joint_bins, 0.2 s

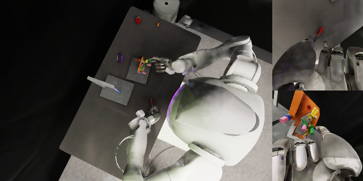R joints -9 -52 64 127 36 -46 27, 391 -194 135, 94 34 4, 1 -16 99, 31, tips -53 -67 200, -50 -104 199, -29 -70 100, -9 -76 95, 8 -85 85. L joints 95 -52 -49 111 131 -45 -15, 238 70 55, 33 -67 -66, -86 -51 9, 23, tips -45 81 193, -43 110 193, -23 78 97, -4 79 90, 17 85 83. Camera 347 107 1089, 4 -9 -100, -90 -44 0

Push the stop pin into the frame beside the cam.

128 128 128 128 128 128 128 89 128 128 128 128 128 128 128 128 128 128 128 128 128 128 128 122 135 130 121 127 129 123 64 128 128 128 128 128 128 128 128 128 128 128 128 128 128 128
